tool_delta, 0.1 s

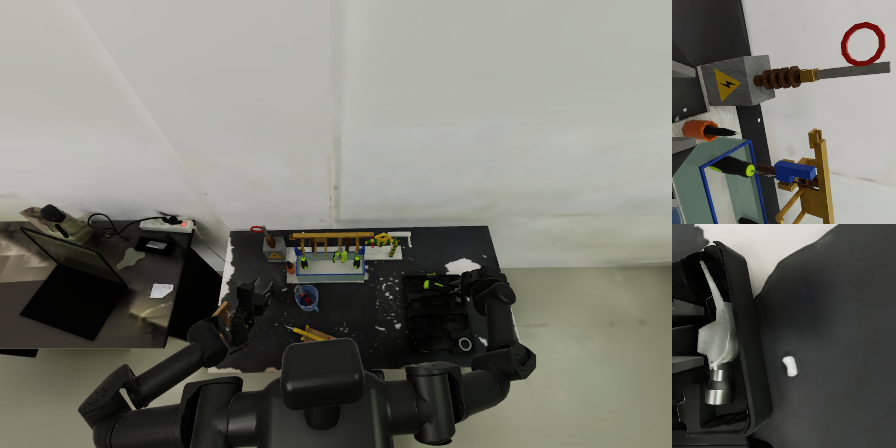R 484 1260 363, -31 95 7, -19 1 -98, 32. L -259 1100 333, 21 50 84, 97 0 -24, 45. Camera 1300, 0 89 47, 100 0 0

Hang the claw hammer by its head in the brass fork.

R499509505498500500499 L500500500500500500501
